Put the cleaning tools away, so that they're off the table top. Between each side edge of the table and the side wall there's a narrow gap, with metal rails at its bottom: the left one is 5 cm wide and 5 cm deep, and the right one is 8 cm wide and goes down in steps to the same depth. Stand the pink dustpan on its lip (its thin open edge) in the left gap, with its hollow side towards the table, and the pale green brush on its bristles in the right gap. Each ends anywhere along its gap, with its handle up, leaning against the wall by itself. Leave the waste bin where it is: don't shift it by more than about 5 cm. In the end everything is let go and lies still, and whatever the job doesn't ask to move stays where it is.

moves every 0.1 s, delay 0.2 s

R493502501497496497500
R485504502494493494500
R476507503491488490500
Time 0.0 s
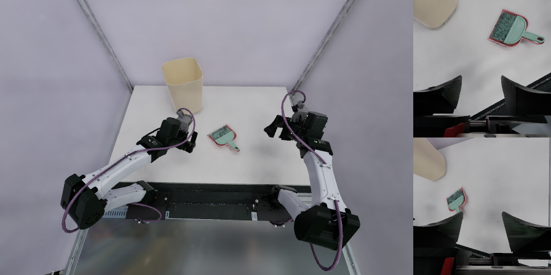C559 R584659357480554581596529504096 L477672351541566562586495449096

R469504504490484487500
R468503504490483485495
R469505502488484485495
R468510500487485484490
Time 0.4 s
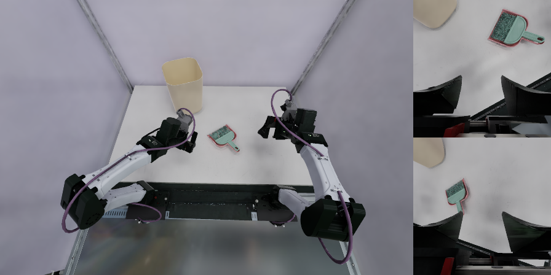C559 R576663357474564572596524513096 L477672351541566562586495449096

R466513498486485484493
R465515496487485483489
R464515496487486484493
R476509497491491487495
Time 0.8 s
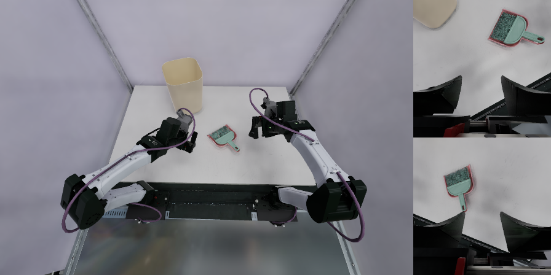C559 R564668358471578556595515528085 L477672351541566562586495449096

R476509497492492488493
R476509496493492489493
R473508497493491489495
R473508496494492491500
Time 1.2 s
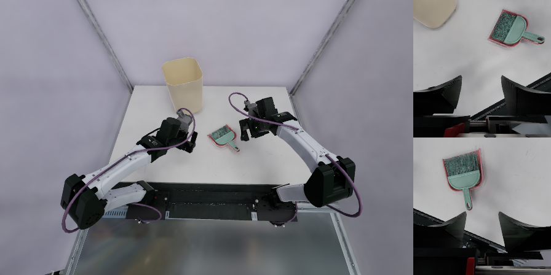C559 R554673357474587542592508538076 L477672351541566562586495449096

R480506497495495492500
R484503497497496494500
R485501498498497495500
R487500499498498496500
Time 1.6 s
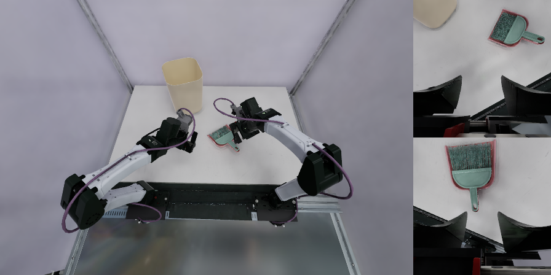C559 R545678355478592533588504547073 L477672351541566562586495449096

R488499499499498496500
R490499500499499496500
R490499499499499497500
R490499499499499497500
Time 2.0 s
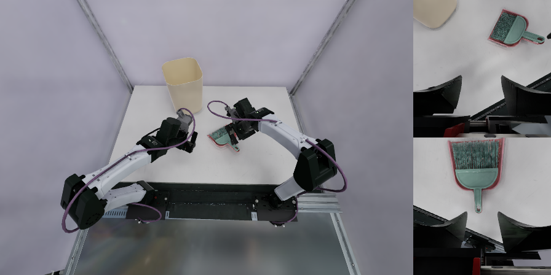C559 R542679355480593529586503550073 L477672351541566562586495449096

R491498500499499497500
R493497500
R495496501
R497495501
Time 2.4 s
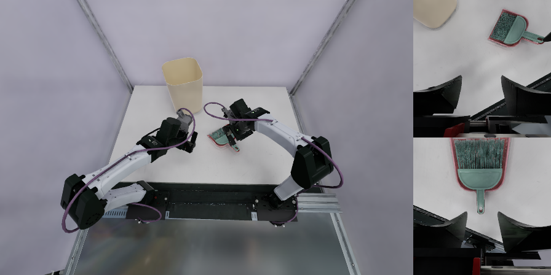C559 R540681354481594527585502552073 L477672351541566562586495449096

R498495501
R497495501
R497495501
R497496501
R499498500
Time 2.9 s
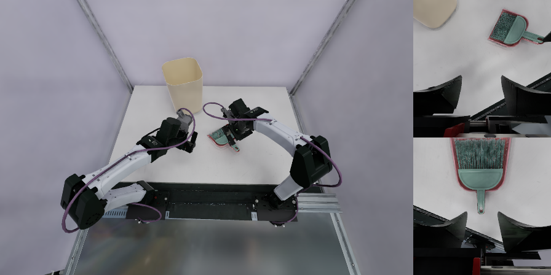C559 R539680354482595527585501552073 L477672351541566562586495449096

hold
hold
hold
hold
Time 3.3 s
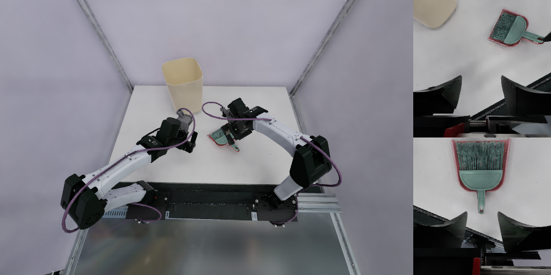C559 R539679354483595528586500552073 L477672351541566562586495449096

hold
R498510500500499500493
R497518500500498499493
R496525500500497499495
R496525499
R497523500501498499494
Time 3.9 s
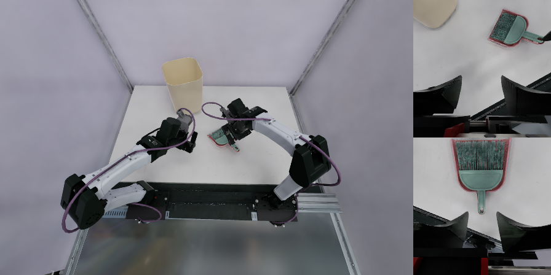C559 R538681354483595527585500552067 L477672351541566562586495449096

R497518503502498500494
R497516503502498501495
R498517503
R499517501
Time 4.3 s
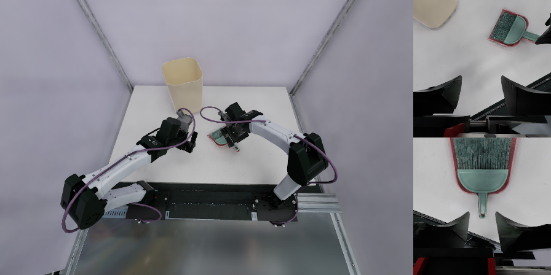C559 R537686354484595526585500553062 L477672351541566562586495449096

R499515501
R499514501501498500492
R499513501501498500492
R499511501501498500494
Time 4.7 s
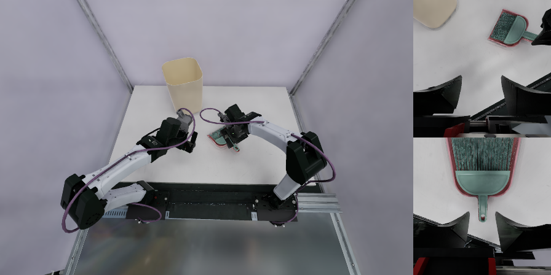C559 R537689354484595526585500553060 L477672351541566562586495449096

R500510499
R500508499
R500507499
R501507499
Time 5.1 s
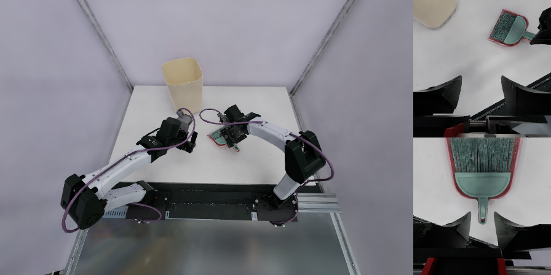C559 R537690355484595527585500553054 L477672351541566562586495449096

R501507499
R501506498
R500503500
hold
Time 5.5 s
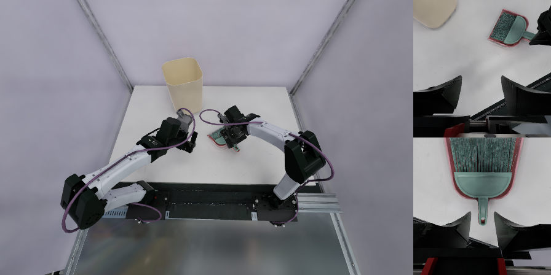C559 R537692355484595527584499554054 L477672351541566562586495449096

hold
hold
hold
hold
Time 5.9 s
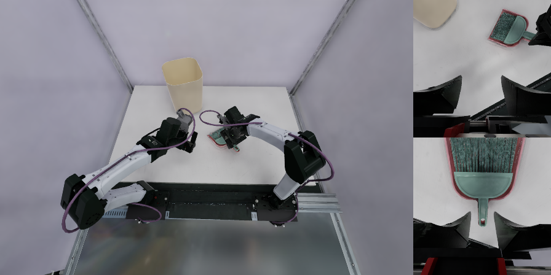C559 R537692355483595527584499555054 L477672351541566562586495449096

R500500499499501500460
R500500499499501500460
R501500499499501500460
R500500499500501500478
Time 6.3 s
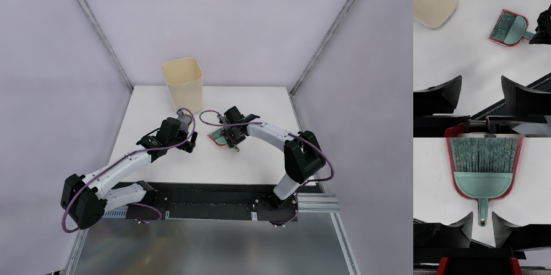C559 R537692355483595527584499555033 L477672351541566562586495449096

R500500499499500500478
R500500499500500500478
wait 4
R500495499
R500490500
R501480500
R502471500
R509455504500498499490
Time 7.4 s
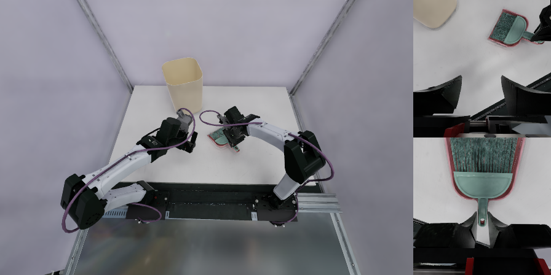C559 R537692355484595527584499555022 L477672351541566562586495449096

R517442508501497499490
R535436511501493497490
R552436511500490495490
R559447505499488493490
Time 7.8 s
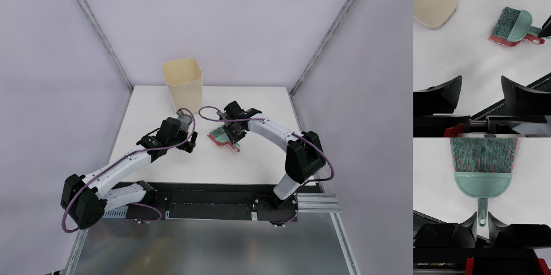C559 R538683356485596525582498557023 L477672351541566562586495449096

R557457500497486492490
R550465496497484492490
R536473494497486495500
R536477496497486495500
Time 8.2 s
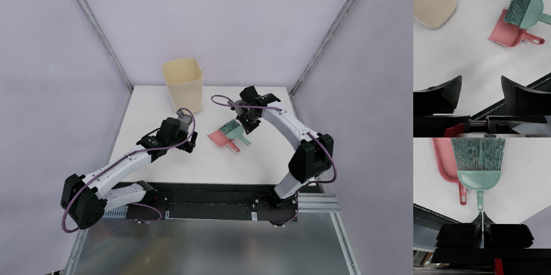C559 R554670361490597524579493561000 L477672351541566562586495449096

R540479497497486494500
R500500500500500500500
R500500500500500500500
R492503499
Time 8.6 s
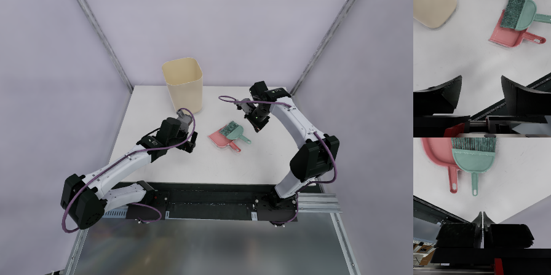C559 R565666360494598520571490570000 L477672351541566562586495449096

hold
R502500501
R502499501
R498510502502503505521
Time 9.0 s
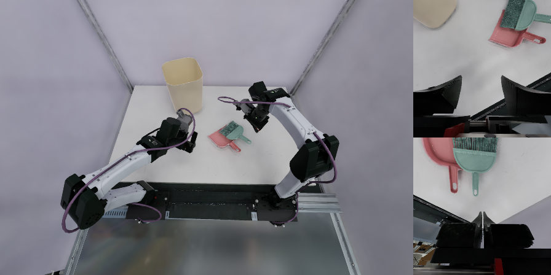C559 R563666360494598520570490571000 L477672351541566562586495449096

R493520503503504508521
R489527503505505511539
R486521506507505512522
R485511510510504513515
R487500512510503511500
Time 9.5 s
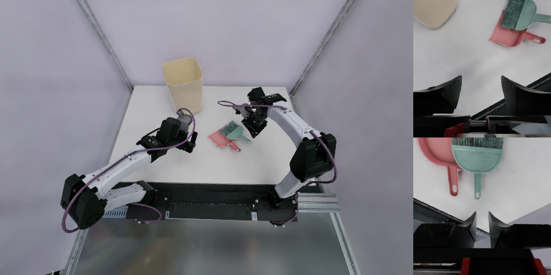C559 R562675358491598517572494569033 L477672351541566562586495449096

R489499510509503510521
R491499509508503509521
R492501506507503508516
R493500505506503508500
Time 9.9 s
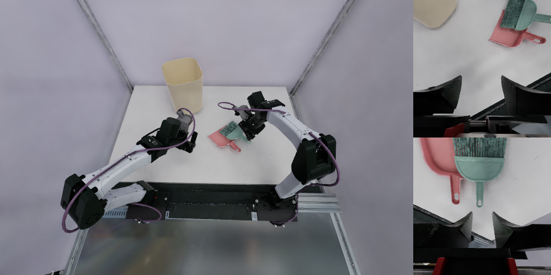C559 R559679360485596522574496567053 L477672351541566562586495449096

R492499506506502507500
R492498506506502507500
R493498505506502507500
R494496504505502506500
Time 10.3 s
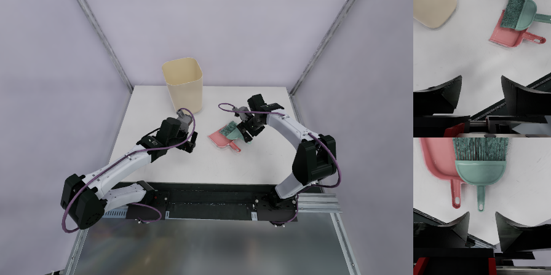C559 R558682360482595524575497566061 L477672351541566562586495449096

R495493504505501506500
R496491505505501505500
R497491504504501504500
R498491502504501504500
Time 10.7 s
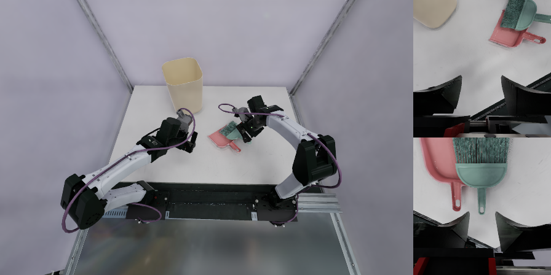C559 R557684361480594526576498565061 L477672351541566562586495449096

R498491502503501504500
R498492502503501503500
R498495502
R498499501
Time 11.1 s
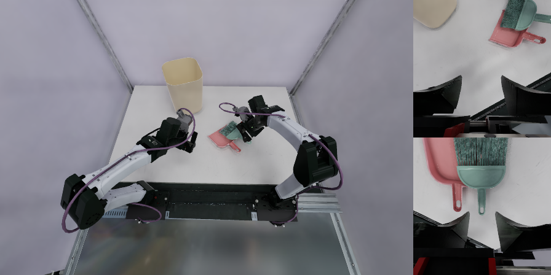C559 R557682361478593528576498564061 L477672351541566562586495449096

hold
hold
hold
R498512501
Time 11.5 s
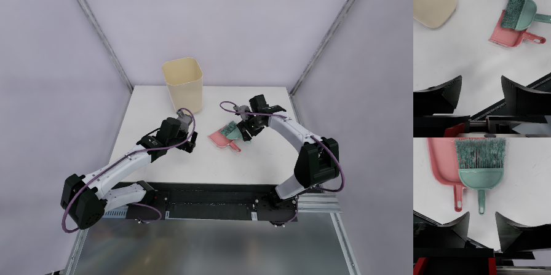C559 R557681362477593530577499564061 L477672351541566562586495449096

R497520503
R497526504
R497524505
R496523506
R496521505
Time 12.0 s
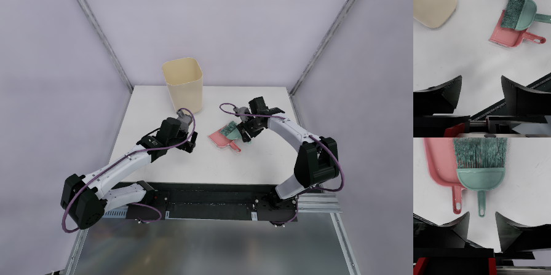C559 R556685362477592530577499563061 L477672351541566562586495449096

R497519504
R497518503
R497517502
R497516501
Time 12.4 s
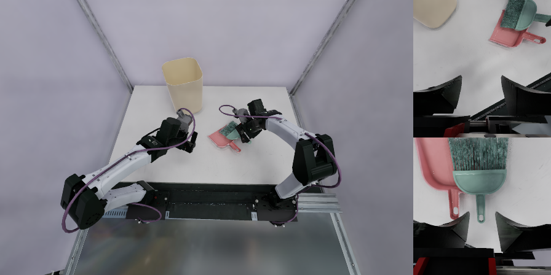C559 R556689363477592531578498563061 L477672351541566562586495449096

R497516500498499499492
R496516500497499499492
R497514500497499499484
R497512499497499499489
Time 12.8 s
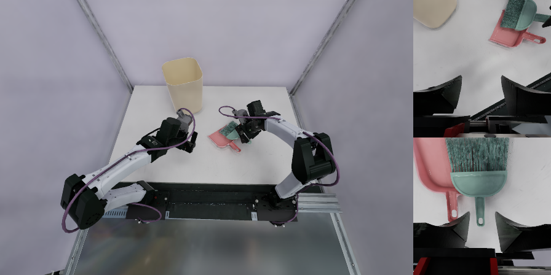C559 R556692364477592531578498563057 L477672351541566562586495449096

R497509499498499499492
R497508498
R497508498
R498508497
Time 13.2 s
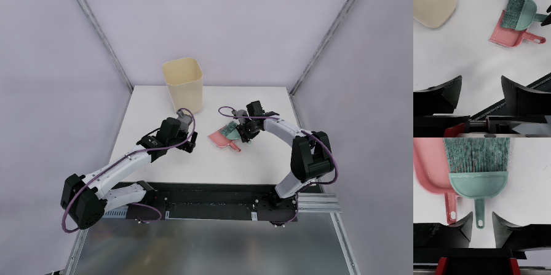C559 R556693364477592531578499563044 L477672351541566562586495449096

R499506498498499499460
R500503498499499499460
R500500500500500499468
R500500500500500499477
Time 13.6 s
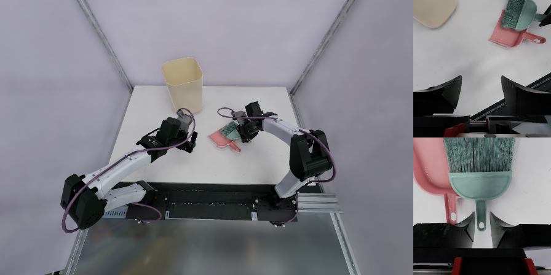C559 R555695364477593529577499563028 L477672351541566562586495449096

R500500499500500499477
R501500500500500499477
hold
R502500500
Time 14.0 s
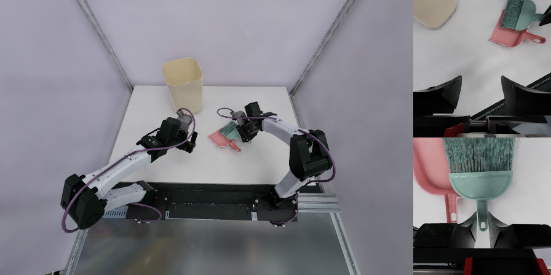C559 R555695364477593529577499564023 L477672351541566562586495449096

R502499500
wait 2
R501495500
R501490500
R502481500
R502472500
R511457502501499497490
R519444503503498495490
R536437502504495490490
R551434499504492486490
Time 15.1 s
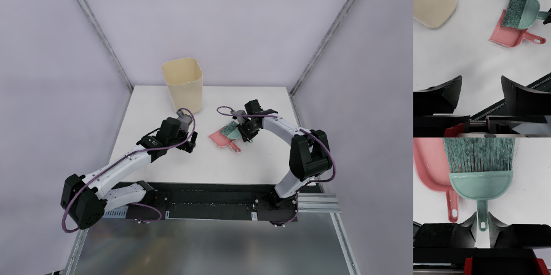C559 R556691363479594526577499564023 L477672351541566562586495449096

R565439495501487483490
R570445492498483481490
R565456491495480483490
R558464492494478485490
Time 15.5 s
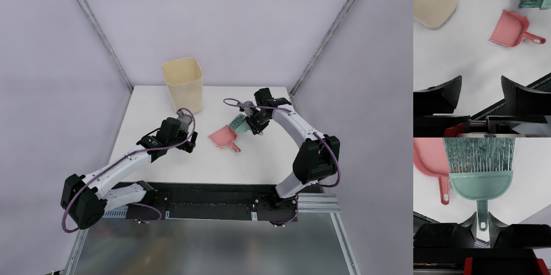C559 R568674365488595528573489568023 L477672351541566562586495449096

R548473494494479488490
R546480498493479489490
R546486502492480489490
R545487505493481489490
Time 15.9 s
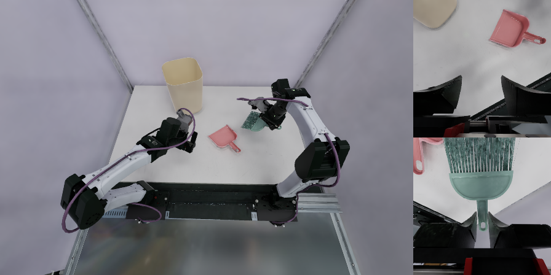C559 R585664365497597524559482579023 L477672351541566562586495449096

R547488506493482489490
R548489507493482489490
R550489508493482489490
R537491504494486492490
